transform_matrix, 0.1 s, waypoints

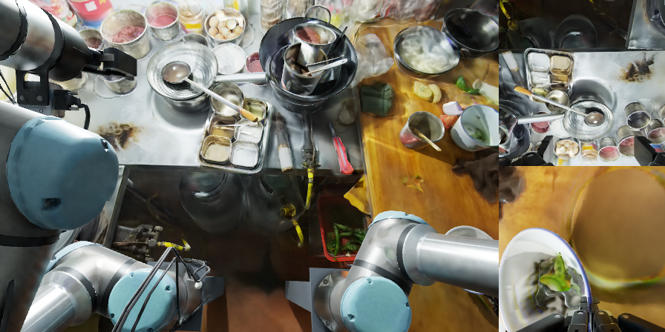R 38 -644 129, 58 16 -80, -77 -21 -60, 5. L 373 281 600, 46 0 -89, 1 100 1, 87. Camera 48 16 988, 38 2 -93, 3 -100 -1
right matrix: 0.260 -0.769 0.584 0.038 -0.966 -0.206 0.160 -0.644 -0.003 -0.605 -0.796 0.129; gripper: 0.005
left matrix: -0.885 0.011 0.465 0.373 0.014 1.000 0.003 0.281 -0.465 0.009 -0.885 0.600; gripper: 0.087

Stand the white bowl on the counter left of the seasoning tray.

right matrix: 0.401 -0.735 0.547 0.078 -0.916 -0.323 0.237 -0.618 0.002 -0.596 -0.803 0.194; gripper: 0.000
